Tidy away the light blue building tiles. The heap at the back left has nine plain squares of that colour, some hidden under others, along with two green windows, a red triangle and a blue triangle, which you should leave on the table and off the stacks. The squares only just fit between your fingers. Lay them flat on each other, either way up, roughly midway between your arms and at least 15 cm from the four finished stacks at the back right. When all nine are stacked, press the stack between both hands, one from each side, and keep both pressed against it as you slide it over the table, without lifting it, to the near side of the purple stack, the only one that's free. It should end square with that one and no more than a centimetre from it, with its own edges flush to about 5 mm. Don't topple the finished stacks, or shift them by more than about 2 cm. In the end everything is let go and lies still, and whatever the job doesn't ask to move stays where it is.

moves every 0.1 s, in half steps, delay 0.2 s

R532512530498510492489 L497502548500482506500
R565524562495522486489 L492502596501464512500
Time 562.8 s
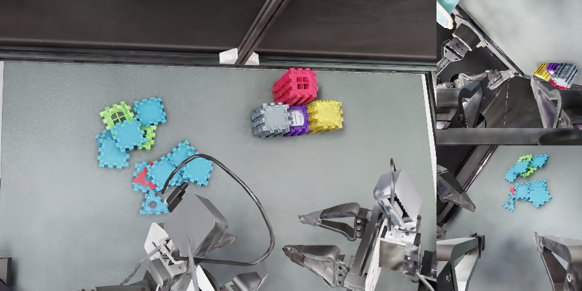C574 R561636244425561524439449439056 L544629239584550520450559563055

R592528577491528481482 L487500627499452516500
R602528574489530479487 L480498633497450518500
R609532558485528479482 L468504628493450520500
R613534547483526479487 L461510624491450521500
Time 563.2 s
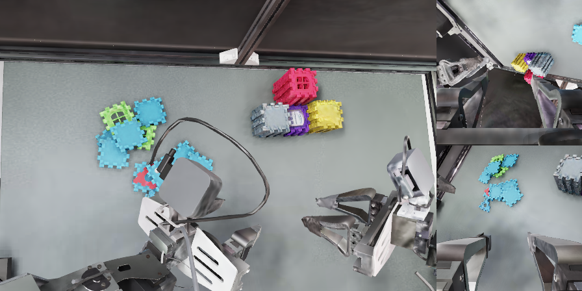C574 R575642255436571531426454451035 L540631257571559539430553547055

R618538531477524479482 L447520617485450525500
R621540517473524478488 L440522609478450527500
R620540495467522484482 L428532596468452530500
R618540477461520486487 L421536586460452530500
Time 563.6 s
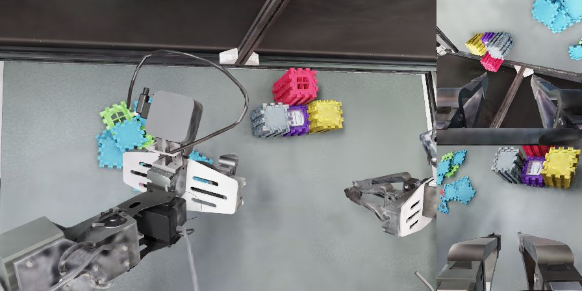C574 R593647261450581531415460466016 L532636276549571551413544522055

R609534454454516495500 L420544565450458527500
R598528436450514501500 L421548549442462525500
R557514453466510506500 L434548528435470516500
R521506475482506503500 L443550513429476510500
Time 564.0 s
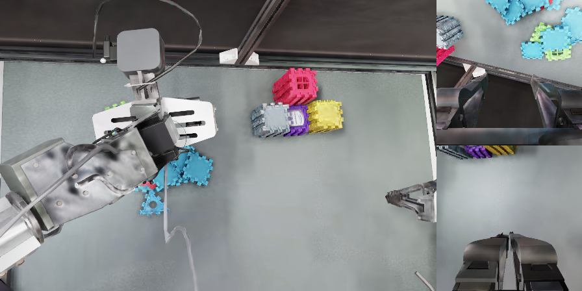C574 R614654257459590515409461485000 L516645289518590539404525487055

R503502490494500502500 L460556498428482498500
R500502496 L469564488426486490500
R500504498 L488550491455490487500
L504536496480494491500
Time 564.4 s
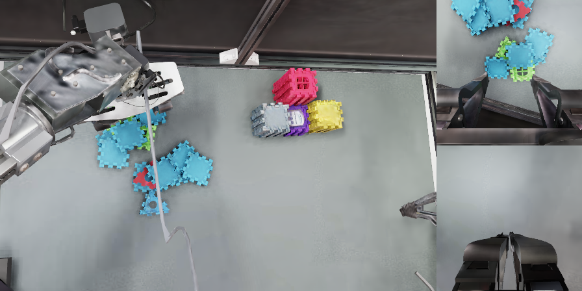C574 R619655253457590506410458494000 L505658290508600498406507466055

L514518499498500494500
L514512497
L510502497
L510498497
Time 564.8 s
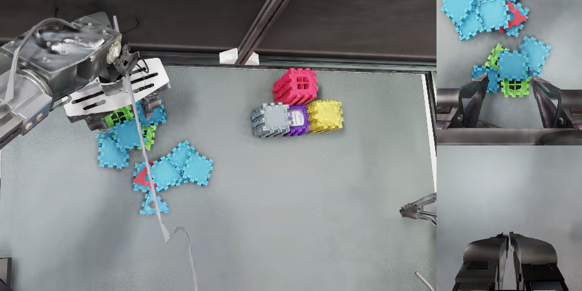C574 R619655252457590506410457493000 L503665290512598484408505460055

L508494494
L508492494
L510492497
L510492495
L508492496
L506492498
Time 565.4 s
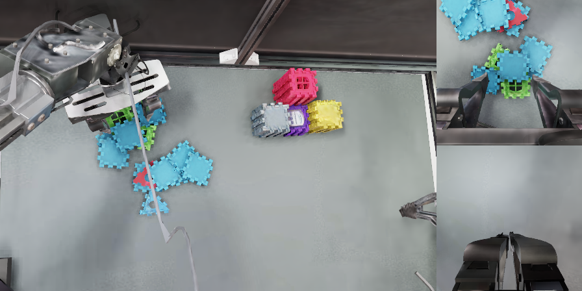C574 R619655253457590506410457493000 L504666289513598483408505461055

L502494500
L502494500
L502496500
hold
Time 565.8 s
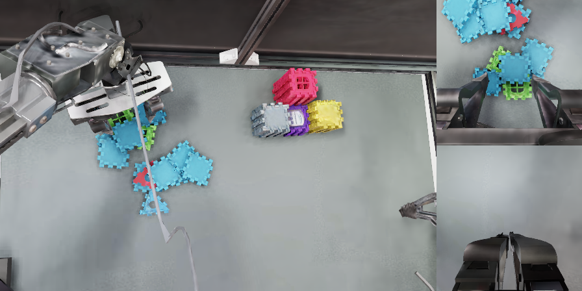C574 R619655252457590506410458493000 L504666289513598484408506461055

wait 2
L504510494498500502500
L507522488494500504500
L503530484492502506500
L499534486490502507500
L497528490494500506500
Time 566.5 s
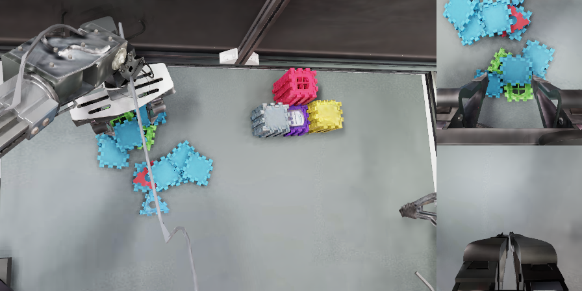C574 R619655252457590506410458493000 L505667288513598483408506462055

L496524492496500504500
L496518496
L496514498
L496512498
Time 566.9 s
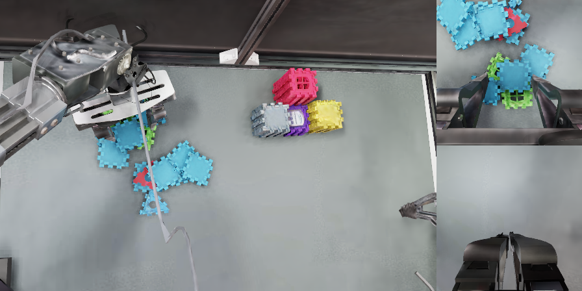C574 R619655252457590506410458493000 L505670287511597481407503463055

L496512498
L496512498
L496510498
L496508498
L498506500
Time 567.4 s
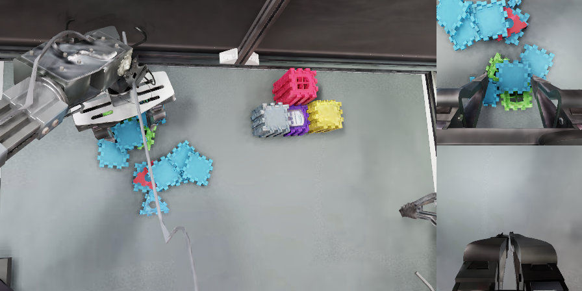C574 R619655252457590506410458493000 L505670286511597480407502463055

hold
hold
hold
hold
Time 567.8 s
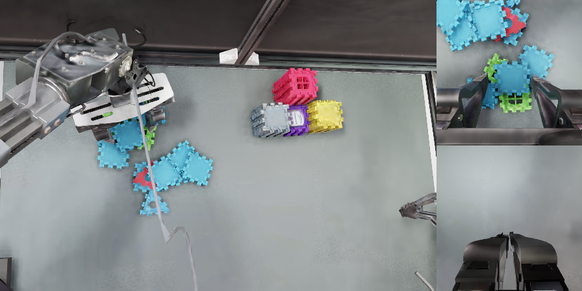C574 R619655252457590506410458493000 L505671286510597479407502463055

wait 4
L500506500498498502500
L498510500
L498510498
L498508500498500502500
L498508498
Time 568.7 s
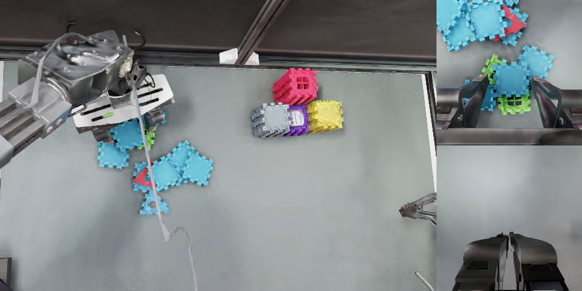C574 R619655252457590506410458493000 L504673286509597478407500462055

L498508498
L498508500498500502500
L498510498
L498510498
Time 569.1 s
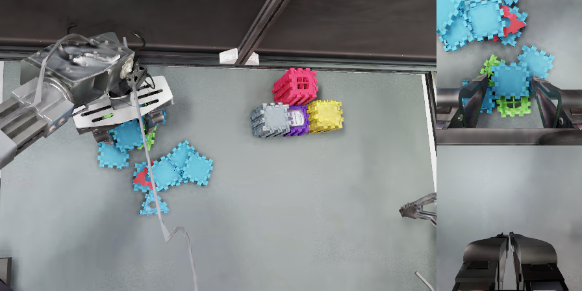C574 R619655252457590506410458493000 L504674286508597477407499462055

hold
hold
hold
hold
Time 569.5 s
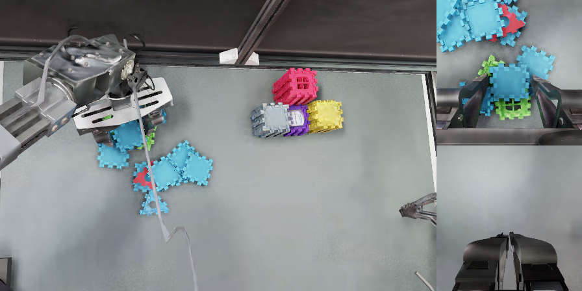C574 R619655252457590506410458493000 L504675285508597477407498462055

L498500498498500502487
L498500498498500502487
L500500500498500500492
L502498502500500500494
L502498502500500500494
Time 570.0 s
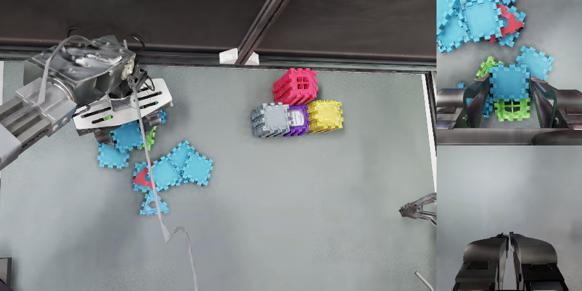C574 R619655252457590506410458493000 L504676285507597476407498463049

L502498502500500500494
L502482502500500500504
L502464500
L523454485502504498500
L544448472506506498500
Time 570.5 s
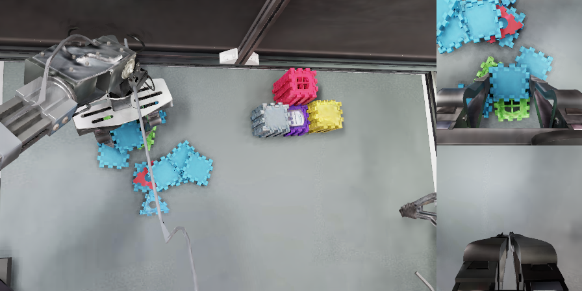C574 R619655252457590506410458493000 L504675285507597475407497463049

L571460446506512498500
L590472429508516498500
L599482422508516496500
L603486420508516496500
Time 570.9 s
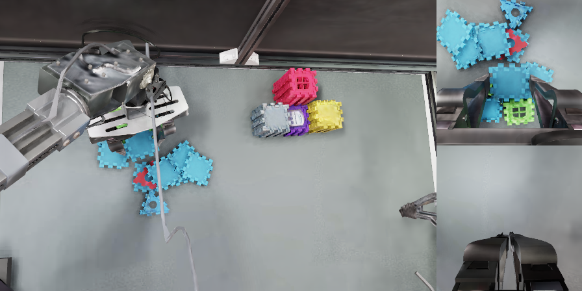C574 R619655252457590506410458493000 L511669279505597476406496466049

L603488420508516496500
L601494418506516498500
L601498418506516500500
L601498418506516500500
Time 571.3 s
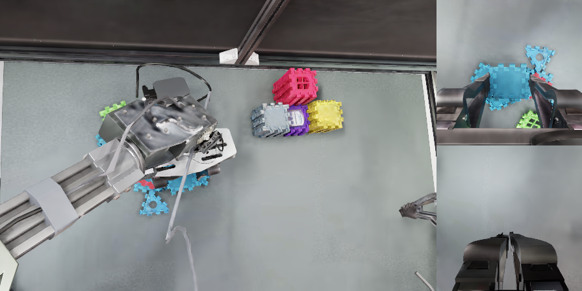C574 R619655252457590506410458493000 L528668265504598480403498475049

L597498418506516498500
L591500423504516498500
L574506434504512498500
L557512447504510500500
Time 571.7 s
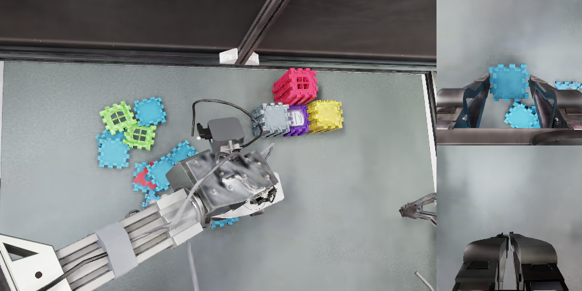C574 R619655252457590506410458493000 L545669252502598483401499483049

L536518464504506498500
L520524473
L509522486
L498522492
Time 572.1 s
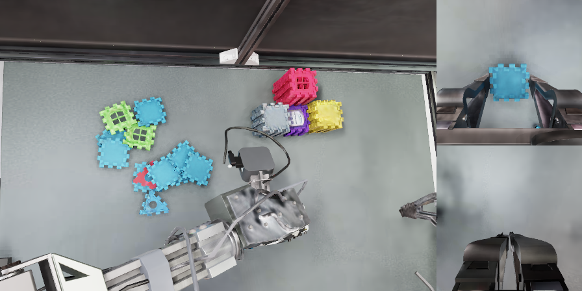C574 R619655252457590506410458493000 L554672243501599484401499489049

L492520494
L492518492
L492512492
L492512492
